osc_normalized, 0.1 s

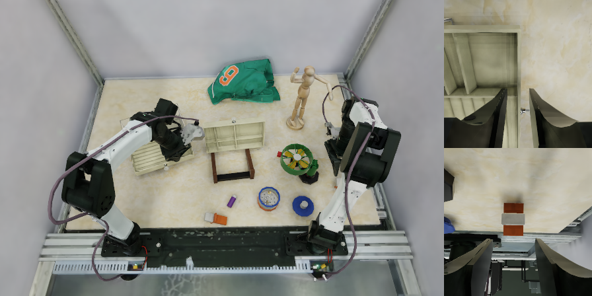R 237 -426 68, -32 -2 -95, 8 -100 -1, 47. L 301 164 88, 13 -36 -92, -94 -34 0, 24. Camera -165 -23 952, 50 2 -87, 0 -100 -3

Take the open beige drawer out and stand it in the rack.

[0.000, 0.000, 0.000, 0.000, 0.000, 0.000, -0.13, 0.002, -0.004, -0.016, 0.000, 0.000, 0.000, 0.42]
